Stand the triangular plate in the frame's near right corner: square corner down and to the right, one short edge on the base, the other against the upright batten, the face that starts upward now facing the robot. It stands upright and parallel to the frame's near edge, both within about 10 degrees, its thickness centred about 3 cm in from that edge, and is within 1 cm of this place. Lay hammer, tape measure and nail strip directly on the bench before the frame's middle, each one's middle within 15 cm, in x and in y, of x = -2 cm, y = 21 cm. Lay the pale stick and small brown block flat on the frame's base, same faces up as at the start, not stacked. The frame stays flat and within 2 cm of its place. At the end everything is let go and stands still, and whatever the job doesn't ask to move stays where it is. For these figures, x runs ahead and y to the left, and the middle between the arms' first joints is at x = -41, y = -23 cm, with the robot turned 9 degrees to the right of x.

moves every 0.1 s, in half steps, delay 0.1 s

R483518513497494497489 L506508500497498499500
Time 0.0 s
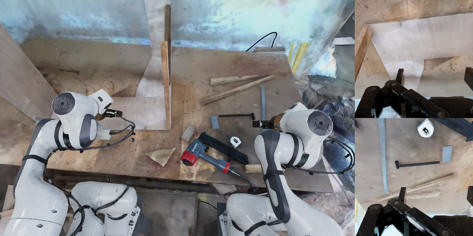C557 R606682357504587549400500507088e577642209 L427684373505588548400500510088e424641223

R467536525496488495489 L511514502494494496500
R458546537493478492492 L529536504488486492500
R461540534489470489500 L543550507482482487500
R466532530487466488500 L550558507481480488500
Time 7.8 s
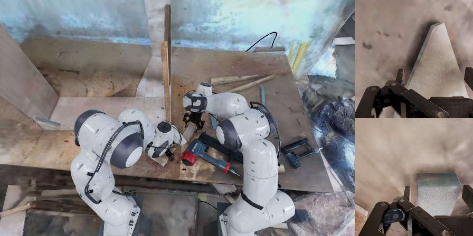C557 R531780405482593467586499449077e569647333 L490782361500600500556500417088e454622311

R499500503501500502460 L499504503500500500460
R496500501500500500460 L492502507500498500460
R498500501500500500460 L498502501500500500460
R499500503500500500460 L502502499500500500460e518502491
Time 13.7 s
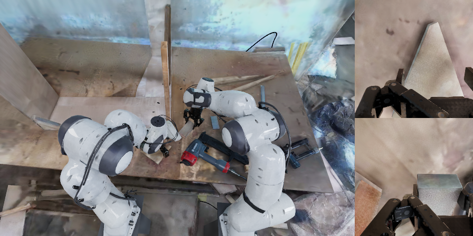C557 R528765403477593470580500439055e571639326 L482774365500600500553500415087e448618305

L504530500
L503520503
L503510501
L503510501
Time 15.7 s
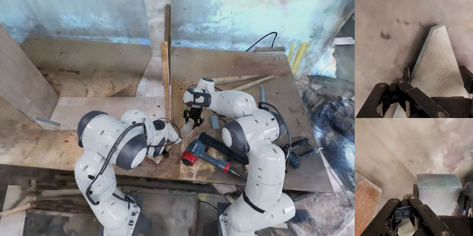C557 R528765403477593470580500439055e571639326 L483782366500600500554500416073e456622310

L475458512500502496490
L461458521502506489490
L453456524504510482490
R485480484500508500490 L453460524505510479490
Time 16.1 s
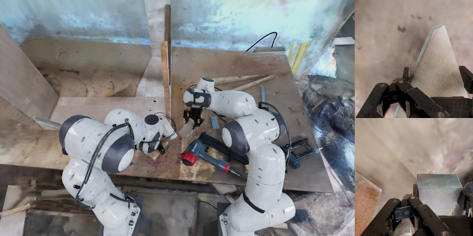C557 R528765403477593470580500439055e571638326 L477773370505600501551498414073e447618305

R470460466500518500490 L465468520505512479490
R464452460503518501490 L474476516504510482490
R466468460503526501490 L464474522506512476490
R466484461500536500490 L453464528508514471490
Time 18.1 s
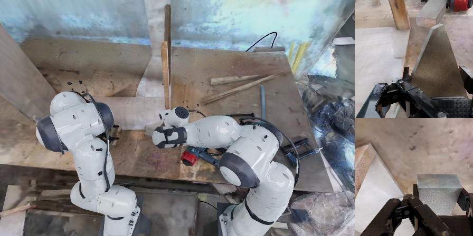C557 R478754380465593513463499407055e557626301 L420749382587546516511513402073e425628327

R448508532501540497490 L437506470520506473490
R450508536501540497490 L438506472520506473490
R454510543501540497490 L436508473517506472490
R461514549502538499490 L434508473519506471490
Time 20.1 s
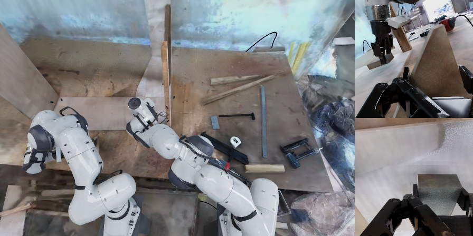C557 R455772427503593537400500509055e519674311 L384761368598500518517538409073e385670343

R495512510
R496512506
R498516505
R496516506
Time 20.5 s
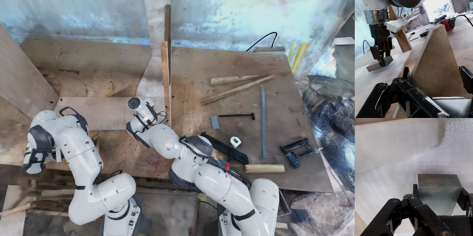C557 R455774429504593537400501510055e519678313 L384761368598500518517538409073e384670343

R496514506
R494514507
R496510506
R496506501
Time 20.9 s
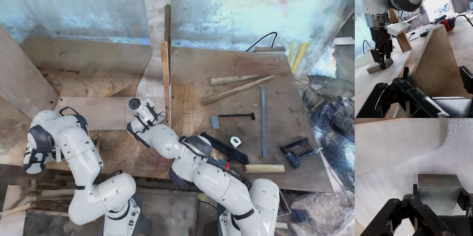C557 R455777430504593537400501510055e519680315 L384761368598500518517538409073e384670343

R497504499
R497502499500500500518
R497502499500500500518
R497502499500500500518
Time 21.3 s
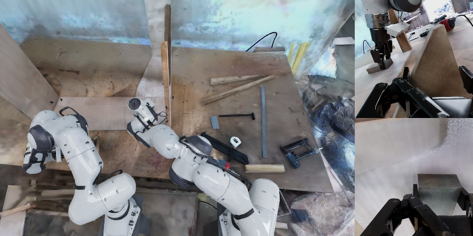C557 R455777431504593537400500510058e519681315 L384761367598500518517538409073e384670343

R497502499500500500512
hold
hold
hold
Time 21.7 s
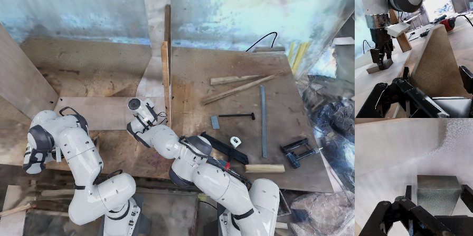C557 R455777431504593537400500510073e519680314 L384761367598500518517538409073e384670343

R504478482 L500502500500502500515
R507456461 L500502500500502500515
R506460464 L500502500500500500515
R515480456 L501496502502498499508
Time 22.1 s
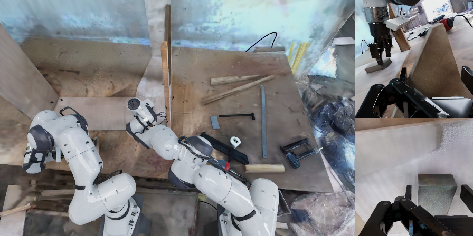C557 R455772426504593537401500510073e518675311 L384762367598500517516537409084e384670343

R526500450 L499492503
R527494430 L501494502
R527488426 L478496500502508506500
R535498435 L457496499503516514500
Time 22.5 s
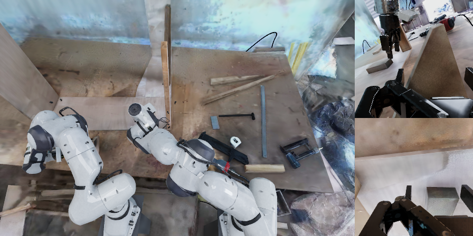C557 R459770415504593537400500510073e518664302 L384762367598500518516538409088e384670343

R542506441 L440494499504522518500
R546504440 L462494501504520516500
R549502443501496502500 L486498503503520514500
R553504448 L500500504504520516500
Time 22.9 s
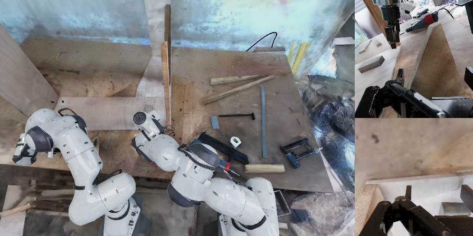C557 R467770403504593537400500510073e520654293 L375760368599511504499542409088e384671343

R560504460500490500500 L498498505504522518500
R565502467499484498500 L495494504504520518500
R567500473500484500500 L497496503504520518500
R568498483500482500500 L500496504504520518500
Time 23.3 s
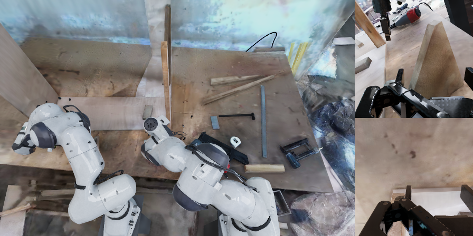C557 R479771395502593537400501502073e525645290 L375760369597524490480543412088e388667345

R567496492500480500500e553456527 L501496504504520518500
R569494502498480501500e559458538 L501498504504520518500
R569492506498478501500 L503498503504520518500
R565492508498478501500 L503498503504520518500
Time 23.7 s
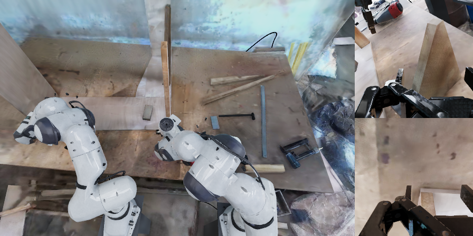C557 R494770395497593536401501489073e535637295 L375759371590536477462542418088e395663347

R562494506501478502500 L505496502504520518500
R566492509501478502500 L505496502504520518500
R566490511498478501500 L505498502504520518500
R562490511498478501500 L505498502504520518500
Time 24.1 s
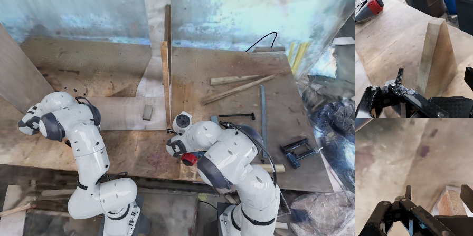C557 R509769398492593535403501474073e547632302 L376759372581548465445538426088e402657348

R561490513500478500500 L506498500504520518500
R563492508500478500500 L506498500504520518500
R561490509498478501500 L507498502504520518500
R564486510499478503500 L505498502504520518500
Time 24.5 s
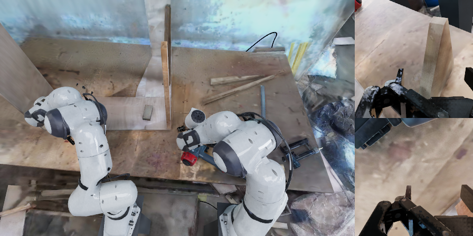C557 R523767401488594533408502460073e560628308 L377759373568559456430533436088e410651348

R565488508500478500500 L505498502504520518500
R562490505500478500500 L504496500506520515500
R558490500498480501500 L504496500506520515500
R565488501498480501500 L501496504504520518500
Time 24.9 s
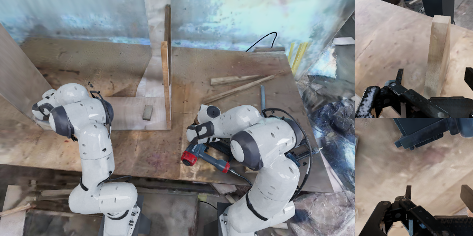C557 R537765404483594530415502447073e574626311 L378758374553568449418526449088e418646346

R568488498500478500500 L504496505504520518500
R562490494500478500500 L504496505504520518468
R564490489500478500500 L499496503504520518468
R564490489500478500500 L497496503504518518472
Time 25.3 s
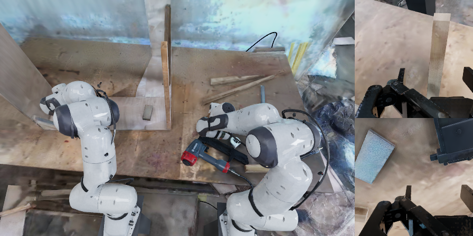C557 R552763404479594526424501435073e585625309 L379757376536575445409516463079e425641343

R562490483500478500500 L500496504504518518482
R562492479500478500500 L498496507504520518493
R564492476500480500500 L498494507504520518500
R562494472500480500500 L497492508502512512500
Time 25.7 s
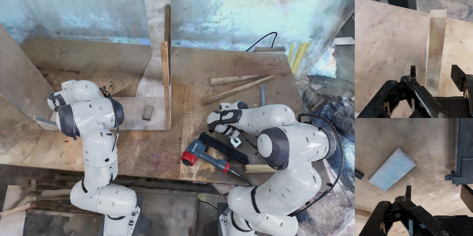C557 R566762401475594523435501424073e592623306 L379757378518580443403505477055e431637340

R559496469500478500500 L497492508501506508500
R558496465499478498500 L491490510501504504500
R559496463499480498500 L497494508
R558496461499480498500e508490471
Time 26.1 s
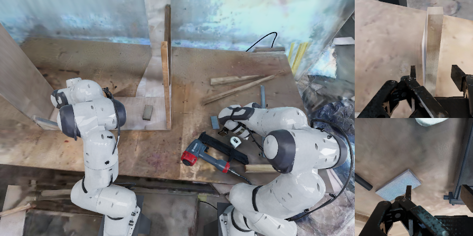C557 R580762395472594518447501415073e595621301 L378755380511582444402501482055e433635338

R557498459500478500500e507492474
R559498458499478498500
R555498458499478498500
R554498456499480498500
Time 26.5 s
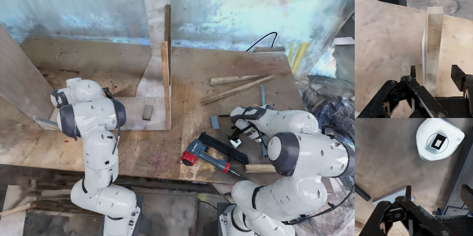C557 R592761387470594514460501408073e597619296 L378755380511582444402501482055e433635338

R555500454498480501500
R555500454500478500500
R555498454499478498500
R554500452499480496500
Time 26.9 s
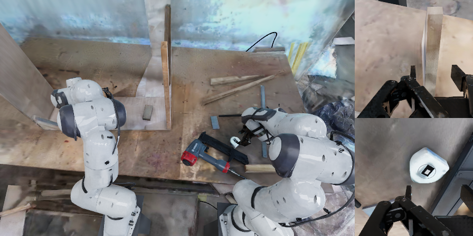C557 R604761378468594509474501403073e597618293 L378755380511582444402501482055e433635338

R554500452497478499500
R554500452499478498500
R555500454499482498500
R554500452499482498500
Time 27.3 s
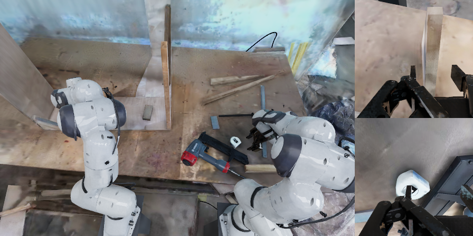C557 R616761369468595504489501401073e598618290 L378755380511582444402501482055e433635338

R552500451497482499500
R556498451499488498500
R556498455499492498500
R555498454499494498500
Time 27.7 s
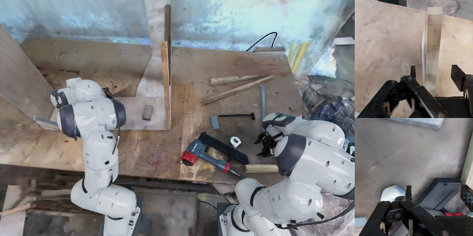C557 R627761360468595501498500400073e599617288 L378755380511582444402501482055e433635338

R553500454
R556498455
R556498455
R557498457
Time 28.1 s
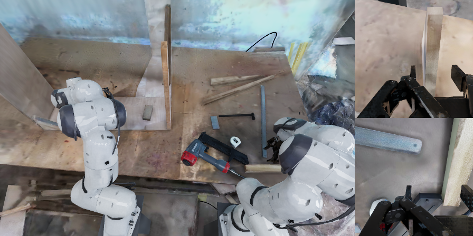C557 R639761350469595501499500400073e601617286 L378755380511582444402501482055e433635338

R556498462
R553500465
R534500477
R526500484
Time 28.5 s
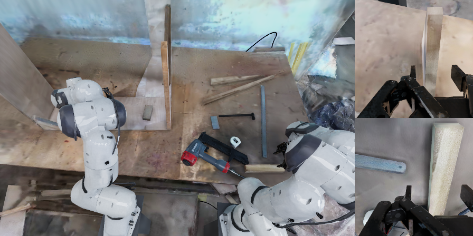C557 R651761343469595501499500400073e605618285 L378755380511582444402501482055e433635338

R525498486
R530498482
R524500485
R516500492
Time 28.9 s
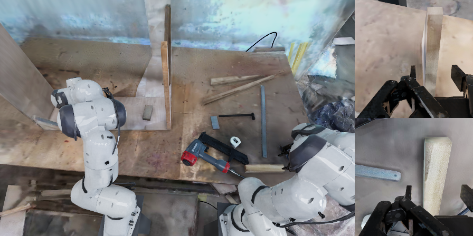C557 R656760340469595501499500400073e607618284 L378755380511582444402501482055e433635338

R512498493
R512498491
R512500491
R512500491
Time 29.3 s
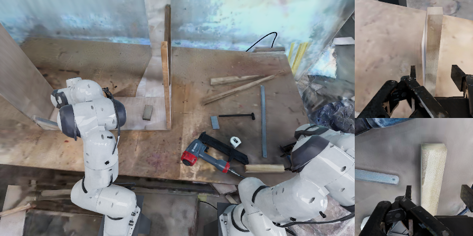C557 R659760338469595501499500400073e608619284 L378755380511582444402501482055e433635338

R512500491
R507500495
hold
hold
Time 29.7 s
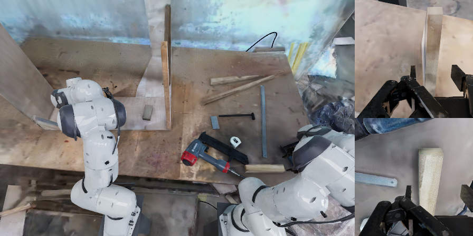C557 R661760337469595501499500400073e609619283 L378755380511582444402501482055e433635338

hold
hold
hold
hold
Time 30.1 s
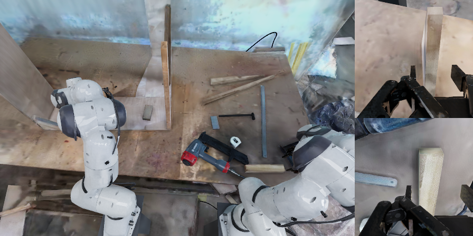C557 R661760337469595500500500400073e610619284 L378755380511582444402501482055e433635338

hold
R497508499 L498514490
R497516499 L499530481
R494544500 L501550468501502502500
R493566503 L506558464
R490578502 L506548472
